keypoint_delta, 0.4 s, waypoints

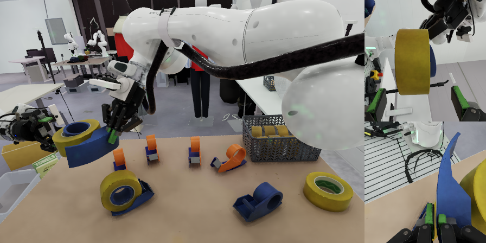R -222 280 482, -44 73 -53, -88 -22 43, 5. L -414 288 545, 93 -7 -36, -8 -100 -2, 80. Camera 569, -3 45 89, 100 7 0

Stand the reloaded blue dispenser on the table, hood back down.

R500500500496499502504501498 L553498477502503507501495505
